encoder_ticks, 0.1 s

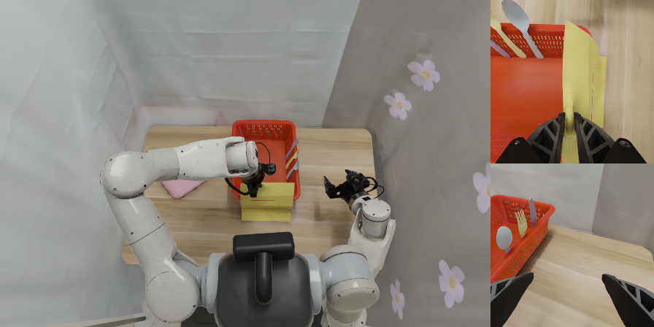R joints -114 -83 125 -135 -10 49 55, 357 -307 156, 80 20 -56, 25 -97 1, 82. L joints -27 -65 33 -109 -81 45 -24, 341 -23 176, -2 -26 -96, -100 4 1, 9. Camera -32 34 1228, 39 -1 -92, -6 -100 -1
752,1106,3476,514,1937,2609,2671,82,1737,1305,2421,807,1126,2559,1770,9

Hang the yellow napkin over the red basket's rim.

752,1106,3476,514,1937,2609,2671,82,1710,1287,2451,819,1110,2531,1762,0
